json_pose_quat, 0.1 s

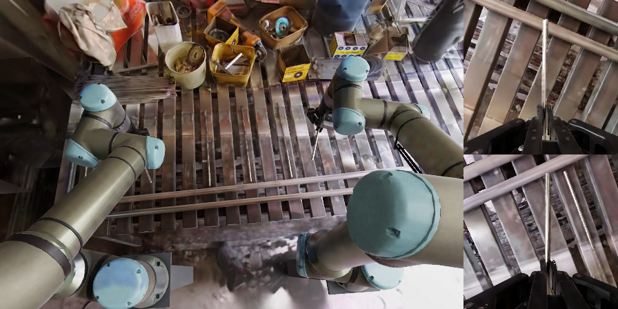R 466 -298 105, 0 0 -100, 36 93 0, 8. L 423 354 110, 0 0 -100, -39 92 0, 7. Camera 13 50 976, 39 -3 -92, -7 -100 0
{"right": {"position": [0.466, -0.298, 0.105], "rotation": [0.001, -0.182, -0.983, 0.001], "gripper": 0.008}, "left": {"position": [0.423, 0.354, 0.110], "rotation": [0.003, -0.196, 0.981, 0.002], "gripper": 0.007}}

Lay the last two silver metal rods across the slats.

{"right": {"position": [0.466, -0.298, 0.106], "gripper": 0.000}, "left": {"position": [0.422, 0.366, 0.099], "rotation": [0.003, -0.162, 0.987, 0.002], "gripper": 0.000}}
